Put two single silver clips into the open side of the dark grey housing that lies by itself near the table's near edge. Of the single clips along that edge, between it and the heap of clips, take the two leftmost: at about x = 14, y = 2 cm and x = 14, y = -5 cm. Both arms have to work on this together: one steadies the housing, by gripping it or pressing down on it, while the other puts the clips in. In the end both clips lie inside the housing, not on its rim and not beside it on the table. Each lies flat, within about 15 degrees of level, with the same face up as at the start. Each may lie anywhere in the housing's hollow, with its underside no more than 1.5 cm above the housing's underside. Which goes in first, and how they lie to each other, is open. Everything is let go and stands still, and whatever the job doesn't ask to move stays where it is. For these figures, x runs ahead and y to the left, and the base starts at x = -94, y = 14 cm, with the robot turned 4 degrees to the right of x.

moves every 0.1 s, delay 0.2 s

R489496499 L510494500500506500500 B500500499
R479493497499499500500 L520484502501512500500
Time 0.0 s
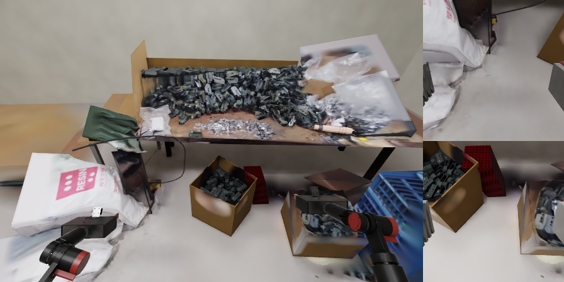C538 R599674379500565576600500500070e602638253 L397688363498566575600500503070e394639236 E500537

R463487495498497500500 L532475502501520500500
R453482494497497500500 L541468502501526500500
R448480495498497500500 L544465502502527499500
R448480495498497500500 L544466501502527499500
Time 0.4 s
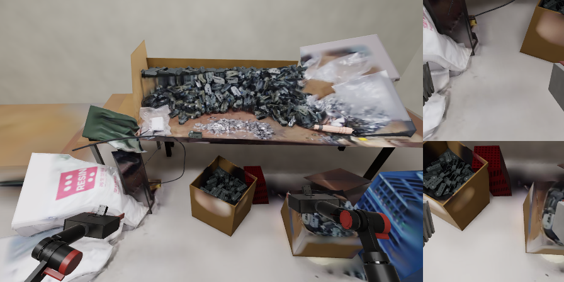C538 R584668377498567575600500504070e595638254 L410680363518567572597499476070e381635240 E500537

R448481494498497500500 L544466501501528500500
R448480495498497500500 L544465502501528500500
R448480495498497501500 L543463503502527499500
R448480495498497501500 L543463503502527499500
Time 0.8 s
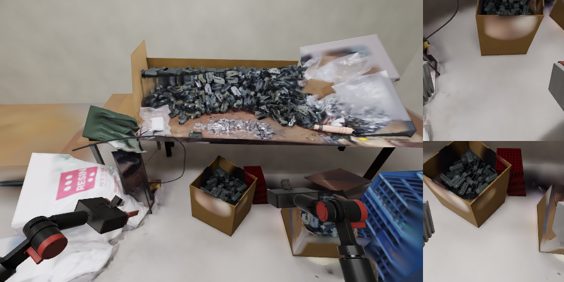C538 R562659375494568573600499508070e582636258 L429667362546567558579499439070e363624255 E500537

R448481495498497500500 L544463503501527499500
R448480495498497500500 L545462503501527499500
R448480495498497500500 L546462502502527498500
R447480495498497500500 L547462502502527498500
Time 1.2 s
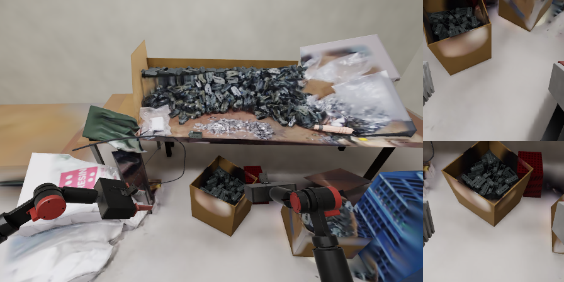C538 R539650373490570571599501513070e570632262 L448655361566566535548498412070e360611276 E500537

R456484495498497500500 L539467502501522499500
R466488496498497500500 L532471502501518499500
R479493498 L521481502501512499500
R488497499 L514486503501506499500
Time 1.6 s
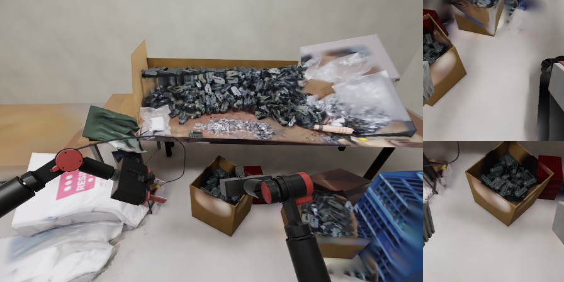C538 R520642371487571569598501518070e559626266 L463643361575565510515498401070e368603292 E500537

R495500499 L507492503
R499502499 L504495503
R501503500 L502497502
R502503500 L501496502
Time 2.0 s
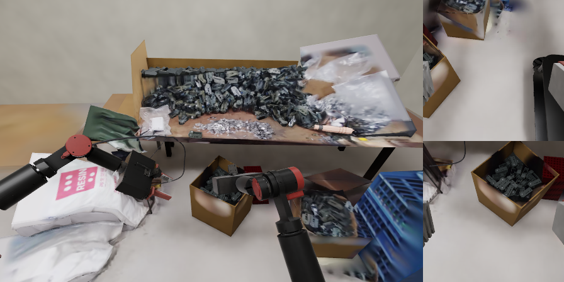C538 R517640371486571569598501518070e557624267 L467641361576565506510498401070e373601297 E500537

R502503499 L501496503
R501502499 L501497503
L501498502
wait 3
B504502498
B509504497
B514506496
B517507497
B518507496
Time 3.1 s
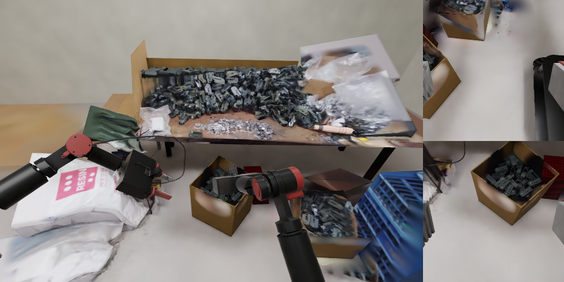C538 R517641371487572569598501518070e557624267 L467640361576565506510498400070e373600297 E500537

B518507496
B518508496
B518508496
B518508496
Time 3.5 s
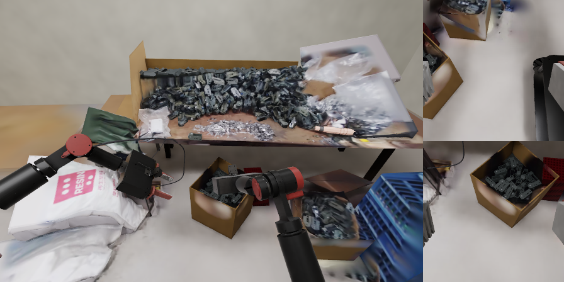C538 R517641371487572569598501518070e557624267 L467640361576565506510498400070e373600297 E500537

B518508495
B518508495
B518508495
B518508496
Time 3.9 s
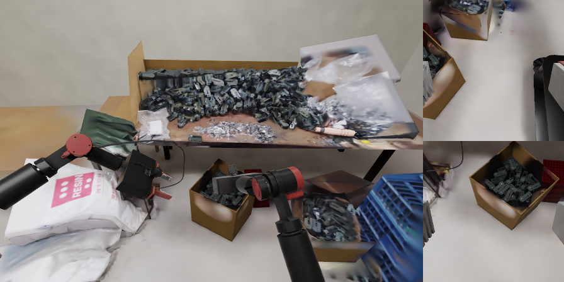C538 R517641371487572569598501518070e557624267 L467640361576565506510498400070e373600297 E500537

B518507496
B518507496
B518507496
B518508495
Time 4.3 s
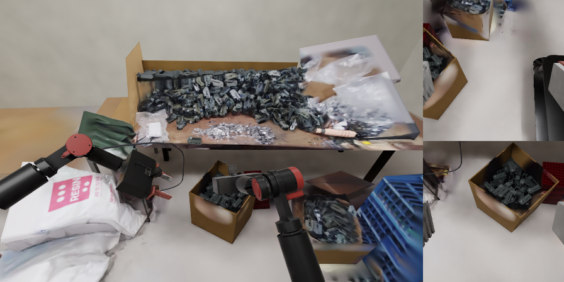C538 R517641371487572569598501518070e557624267 L467640361576565506510499400070e373600297 E500537

B518508495
B518508495
B518508496
B518508496
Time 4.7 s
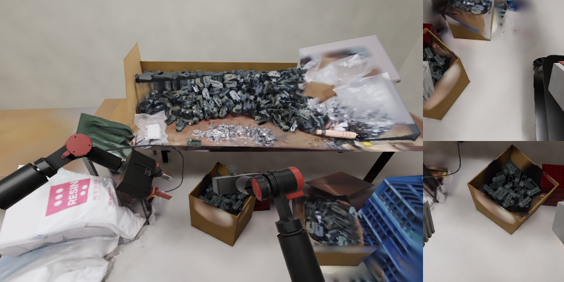C538 R517641371487572569598501518070e557624267 L467640361576565506510499400070e373600297 E500537

B518508496
B518508496
B518508495
B518508495
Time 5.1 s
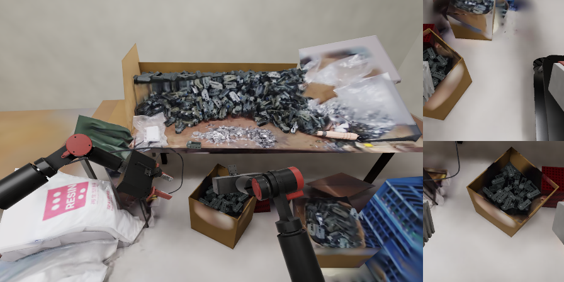C538 R517641371487572569598501518070e557624267 L467640361576565506510499400070e373600297 E500537

B518508495
B518507496
B518507496
B518507496
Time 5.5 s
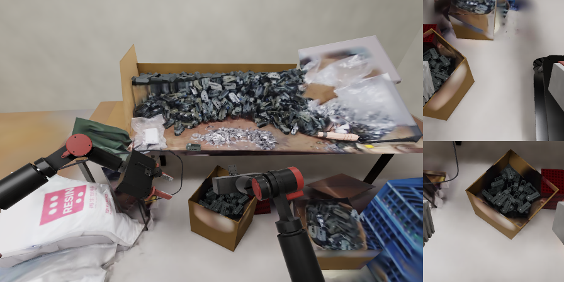C538 R517641371487572569598501518070e557624267 L467640361576565506510499400070e373600297 E500537

B518508496
B518508495
B518508495
B518508496
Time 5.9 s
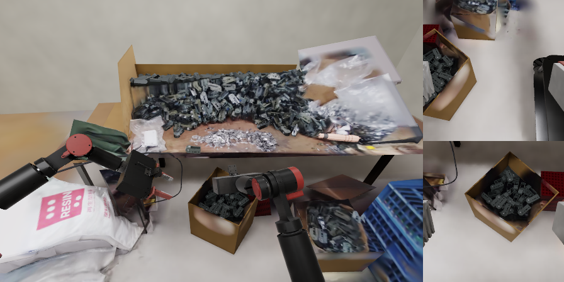C538 R517641371487572569598501518070e557624267 L467640361576565506510499400070e373600297 E500537

B518508496
B518508496
B518508495
B518508495
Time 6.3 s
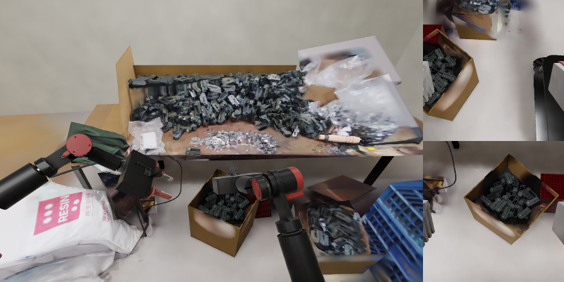C538 R517641371487572569598501518070e557624267 L467640361576565506510499400070e373600297 E500537

B518508496
B518508496
B518508496
B518508495
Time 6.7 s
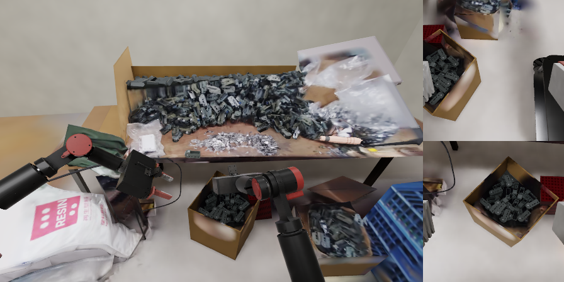C538 R517641371487572569598501518070e557624267 L467640361576565506510499400070e373600297 E500537

B518507495
B518507495
B518507496
B518508496
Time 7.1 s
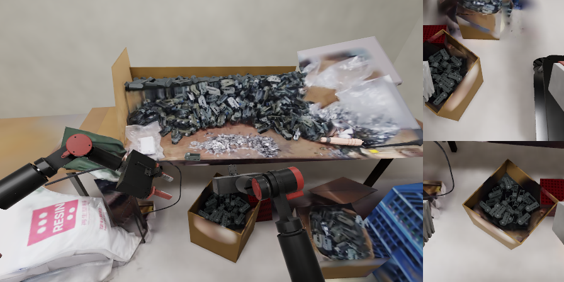C538 R517641371487572569598501518070e557624267 L467640361576565506510499400070e373600297 E500537

B518508496
B518508496
B518508496
B518508495
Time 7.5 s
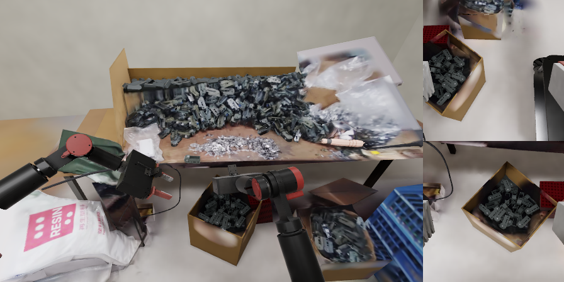C538 R517641371487572569598501518070e557624267 L467640361576565506510499400070e373600297 E500537

B518508495
B518508496
B517508496
B517508496
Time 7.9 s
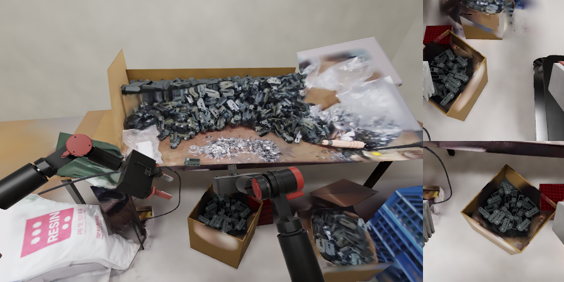C538 R517641371487572569598501518070e557624267 L467640361576565506510499400070e373600297 E500537

B517508495
B518508495
B518508495
B518508495
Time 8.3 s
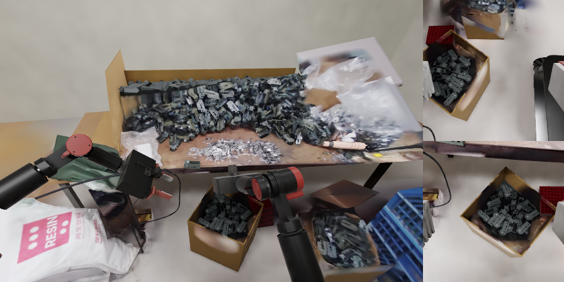C538 R517641371487572569598501518070e557624267 L467640361576565506510499400070e373600297 E500537

B518508496
B518508496
B518508496
B518508496
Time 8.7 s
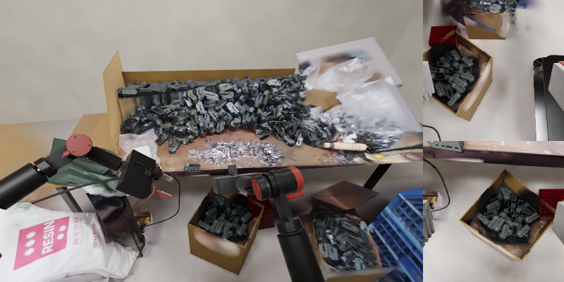C538 R517641371487572569598501518070e557624267 L467640361576565506510499400070e373600297 E500537

B518507496
B518507495
B518507495
B518508496
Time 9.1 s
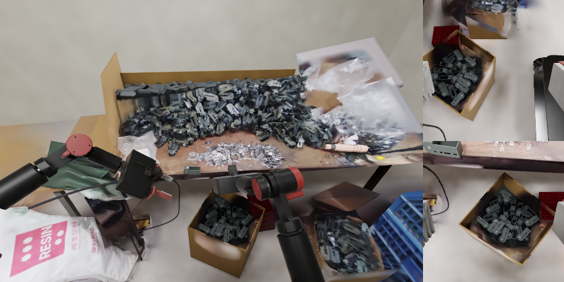C538 R517641371487572569598501518070e557624267 L467640361576565506510499400070e373600297 E500537

B518508496
B518508496
B518508496
B518508495
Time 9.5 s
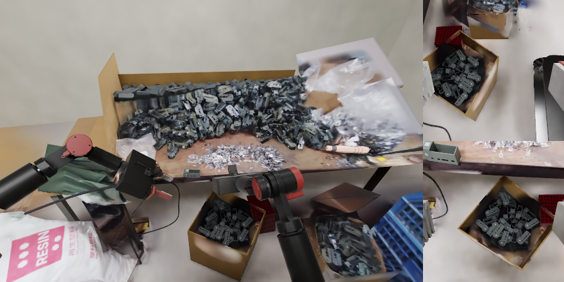C538 R517641371487572569598501518070e557624267 L467640361576565506510499400070e373600297 E500537

B518508495
B518508496
B518508496
B518508496
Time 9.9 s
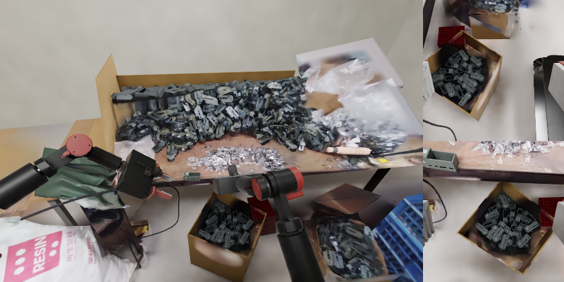C538 R517641371487572569598501518070e557624267 L467640361576565506510499400070e373600297 E500537

B518508496
B518508495
B518508495
B518508495
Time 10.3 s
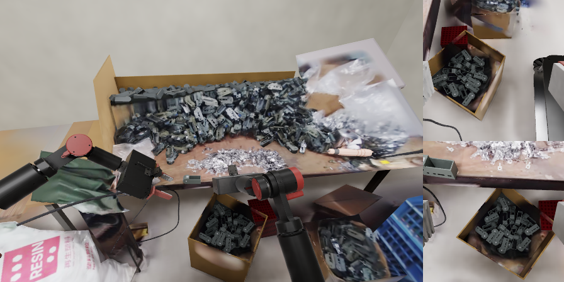C538 R517641371487572569598501518070e557624267 L467640361576565506510499400070e373600297 E500537

B518508496
B518508496
B518508496
B517508496
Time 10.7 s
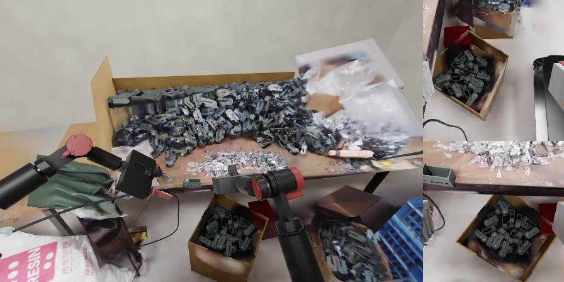C538 R517641371487572569598501518070e557624267 L467640361576565506510499400070e373600297 E500537

B517508496
B517508495
B518508495
B518508495
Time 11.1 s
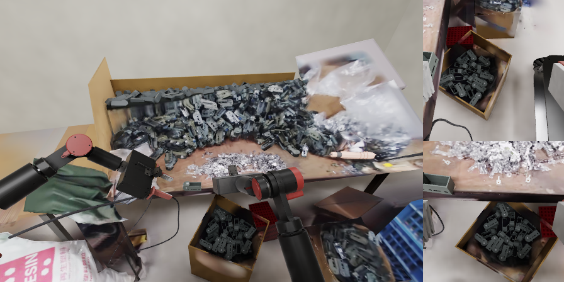C538 R517641371487572569598501518070e557624267 L467640361576565506510499400070e373600297 E500537

B518508496
B518508496
B518508496
B518508496
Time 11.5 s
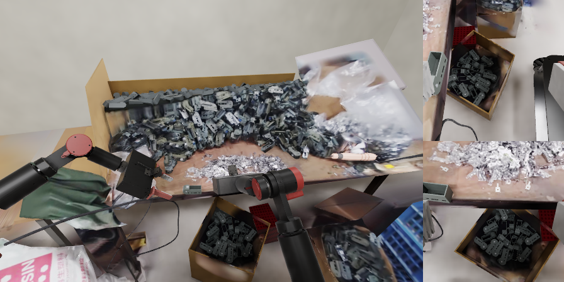C538 R517641371487572569598501518070e557624267 L467640361576565506510499400070e373600297 E500537

B518508495
B518508495
B518508496
B518508495
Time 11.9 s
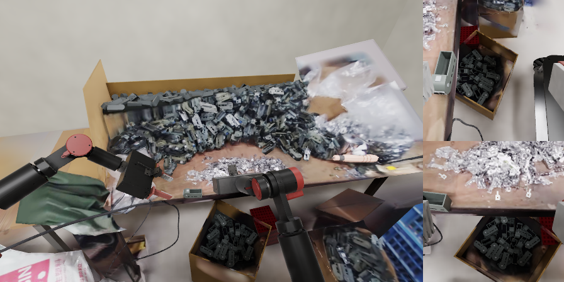C538 R517641371487572569598501518070e557624267 L467640361576565506510499400070e373600297 E500537

B518508496
B518508496
B518508496
B518508496
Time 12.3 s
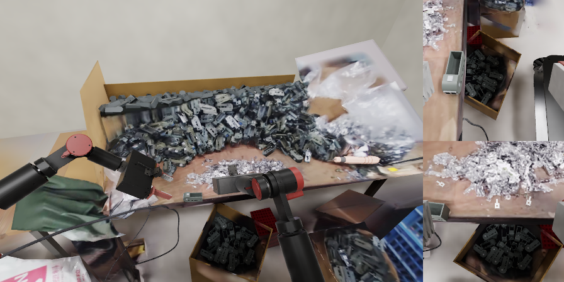C538 R517641371487572569598501518070e557624267 L467640361576565506510499400070e373600297 E500537

B518508495
B518508495
B518508495
B518508496
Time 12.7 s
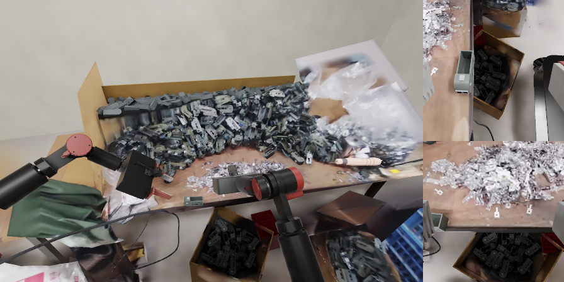C538 R517641371487572569598501518070e557624267 L467640361576565506510499400070e373600297 E500537

B517508496
B517508496
B517508496
B518507495
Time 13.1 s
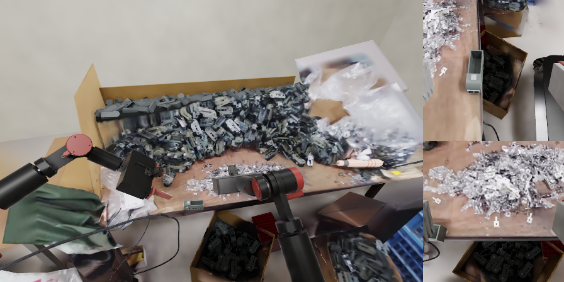C538 R517641371487572569598501518070e557624267 L467640361576565506510499400070e373600297 E500537

B518507495
B518508496
B518508496
B518508496
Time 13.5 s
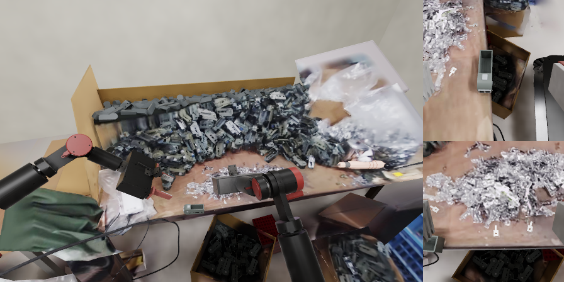C538 R517641371487572569598501518070e557624267 L467640361576565506510499400070e373600297 E500537

B518508496
B513506497
B509504498
B504502499
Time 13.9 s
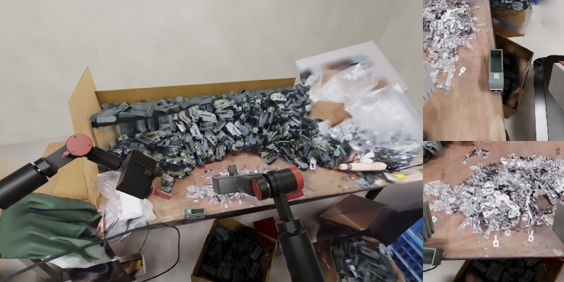C538 R517641371487572569598501518070e557624266 L467640361576565506510499400070e373600296 E500537

hold
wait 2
R500507500e500506501 L500507500e500507500
R500514501e500513501 L500514500e500514500
R500517500e498519502 L500517499e499519501
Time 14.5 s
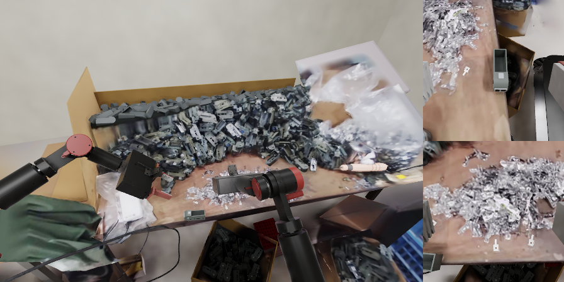C538 R517641371487571569598501518070e557626267 L467641361576565506509499400070e373602297 E500537

R500519500e498521502 L500519500e499520501
R500518500e499519501 L500518500e499519501
R500517500e499518501 L500517500e500518501
R500518500e500518501 L499518500e500518500
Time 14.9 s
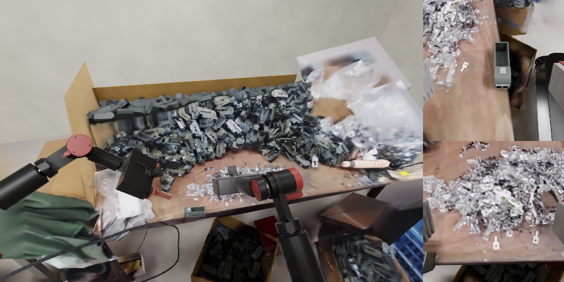C538 R517642370487572568598501518070e557624267 L467640361576565507509499400070e373601297 E500537

R500518500e500518501 L500518500e500518500
R500518500e499517501 L500518500e500518500
R500518500e499517501 L500519500e500518500
R501517501e498519502 L500518499e499518501
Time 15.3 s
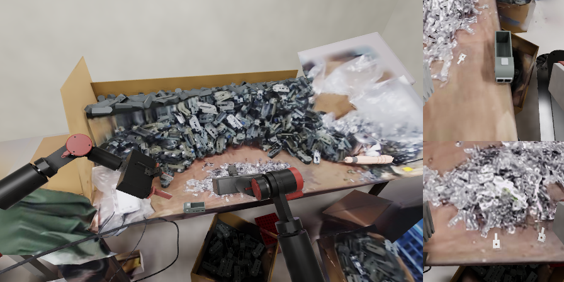C538 R517641371487571569598501518070e557625267 L467641361576565507509499400070e373601297 E500537

R500519500e498521502 L500519500e499520502
R499512500e499513501 L500512500e500513501
R500506500e499506501 L500506500e500506500
R500502500e500503501 L500503500e500503501
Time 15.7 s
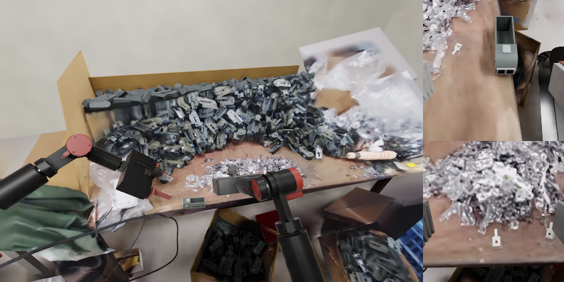C538 R517642371487572568598501518070e557624267 L467640361576565507509499400070e373600297 E500537

R500503500e499503501 L500503500e500503501
R500503500e498504501 L500503500e499503501
R500503500e498505502 L500503500e499504501
R500503500e498505502 L500503500e499505501
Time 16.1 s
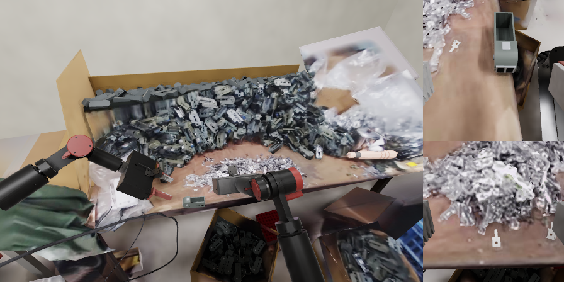C538 R517642371487571569598501518070e557625267 L467641361576565506509499400070e374601297 E500537

R500503500e498506503 L500503500e498505502
R500503500e498507503 L500503500e498505502
R500504500e499505501 L499503500e499504501
R500502500e499502501 L500503500e500503500
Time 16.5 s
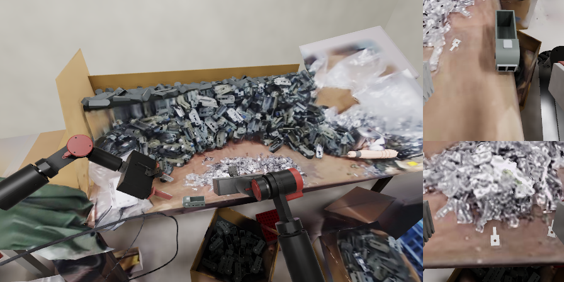C538 R517642370487572568598501518070e557624267 L467640361576565507509499400070e374600297 E500537

R500503500e499503501 L500503500e500503501
R500503500e499504501 L500503500e499503501
R500503500e498505502 L500503500e499504501
R500503500e498505502 L500503500e499504501
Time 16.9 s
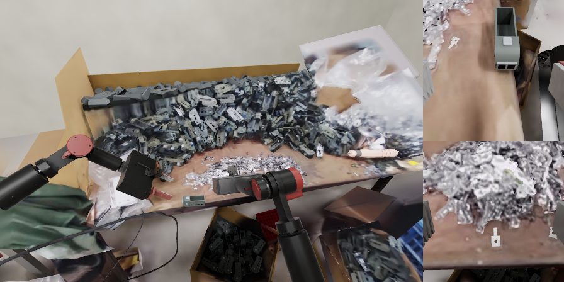C538 R517642371487571569598501518070e557625267 L467641361576565506509499400070e374601297 E500537

R500503500e498506502 L500503500e498505501
Re497506503 Le498504502
R500503499e499503501 Le499502501
Re500500501 Le500500500
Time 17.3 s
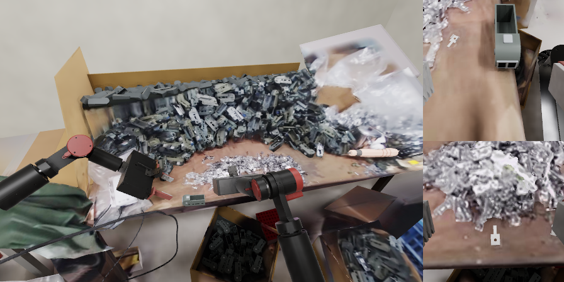C538 R517642370487572568598501518070e557624267 L467640361576565507509499400070e374600297 E500537

Re499500501 Le500501500
Re499499501 Le500501500
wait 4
R501504501500499499460 L506504497500500500475
R501508502500499499460 L512507495500500499475
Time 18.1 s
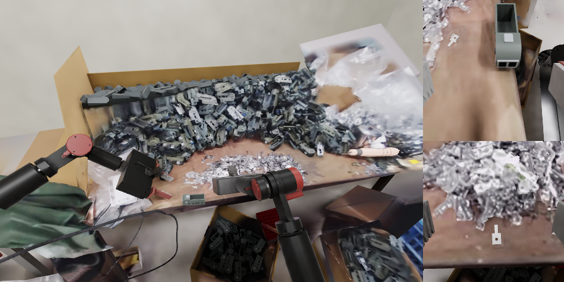C538 R517641370487572568598501518070e557625267 L467640361576565506509499400070e374601297 E500537

R501513502500499500460 L519513494500501499484
R501517501500499500470 L524519493500500500495
R501517501499499500482 L523520495
R501514500499499500493 L518518497
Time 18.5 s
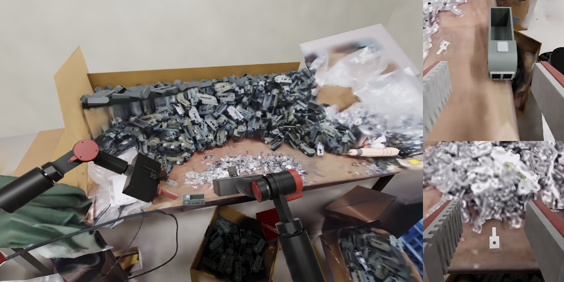C538 R517645372486571569598500519025e558625267 L474645359576564507509499400048e377603296 E500537

R501511500 L513515498
R500510500 L511513499
R500506500 L507509500
R500504500 L504505500
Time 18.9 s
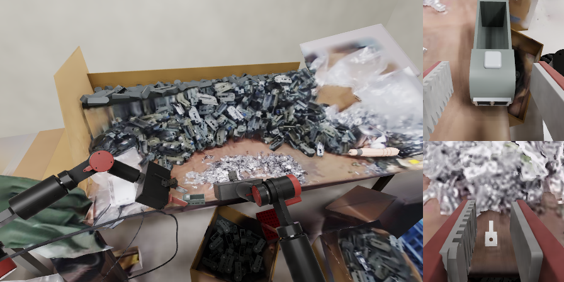C538 R518650372486572568598500520019e560627266 L480651358576564507510499400047e381606296 E500537

R500502500 L502502500
hold
hold
hold
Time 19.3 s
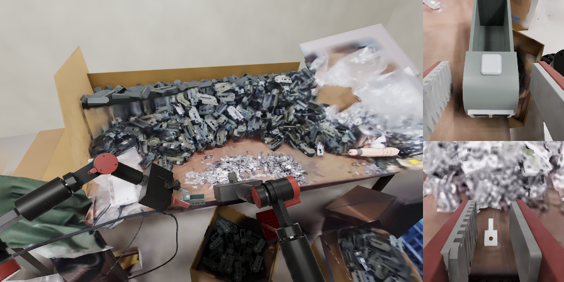C538 R518651372486572568598500520019e560627265 L481652358576564507510499400047e383607296 E500537

R499506499501499500500 L500502500500500500489
R499511499 L501503500500501500489
R500511499 L501502500500501500486
R500508499 L500501500500500500490
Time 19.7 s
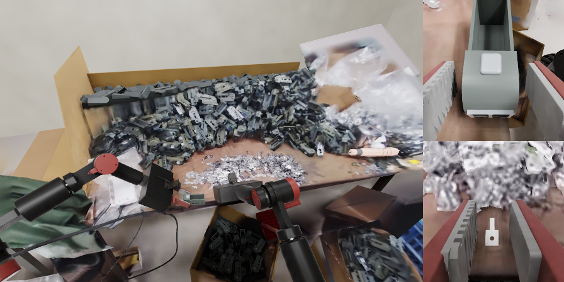C538 R517653372485571569598500521019e561628264 L481653358576564506509499400038e383607296 E500537

R500506499 L500501500500500500485
R500504500 L500501500500500500488
R500502500 L500501500500500500493
L500501500500500500494
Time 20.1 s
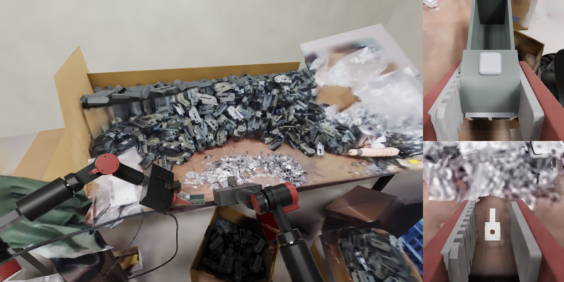C538 R517655371485571569598500521019e561628263 L482653358576564506509499400025e383607296 E500537

L500501499500500500494
L500501500500500500504
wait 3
R500501500500500501481
R500501500500500501481
R500500500500500500490
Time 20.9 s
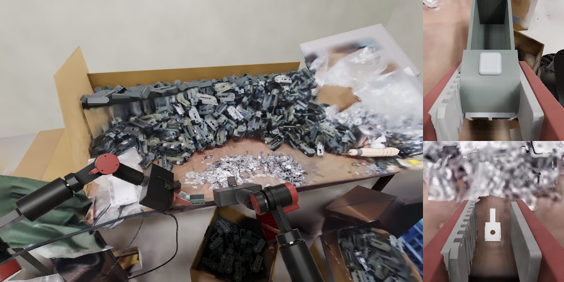C538 R517655372485571569598500521010e561629263 L482653358577564506509499400025e383607296 E500537

R500500500500500500493
R500501500500500500493
R500500500500500500493
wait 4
R500496500500499500493
R499492500500498500493
R497484498500490500493
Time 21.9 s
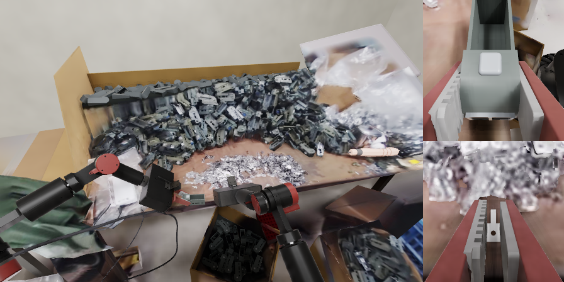C538 R517655371484571568598500522007e562629264 L482653358577564506509499400025e383607296 E500537

R495478497500482500493
R491475493500477501493
R486473489500473501493
R480477485500472500493
